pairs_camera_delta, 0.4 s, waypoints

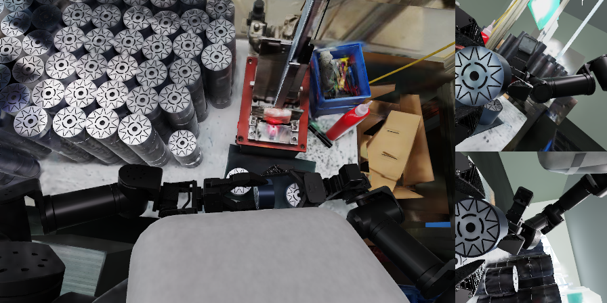R 83 108 724, -99 4 -10, -8 -91 41, 88. L 100 108 731, 100 -5 5, 1 78 62, 73. Camera 849, 0 -27 -96

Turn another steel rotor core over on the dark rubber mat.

R: position x=-1 y=+2 z=+0 rotation rx=-0.1 ry=+0.1 rz=+0.2 grip=-30 | L: position x=+4 y=-3 z=-12 rotation rx=+0.0 ry=+1.9 rz=-0.1 grip=-15
